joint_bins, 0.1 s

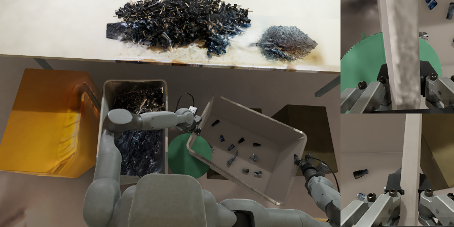R joints -78 0 -19 68 116 7 -20, 328 -721 -227, 60 -10 -80, -34 -93 -14, 10. L joints -10 -85 82 -69 -138 34 -30, 430 -149 -257, -6 -32 -95, -41 -85 31, 18. Camera 61 -3 1087, 35 2 -94, 6 -100 0

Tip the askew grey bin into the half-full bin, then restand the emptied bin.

128 119 127 137 130 130 131 0 126 133 130 121 125 123 129 0
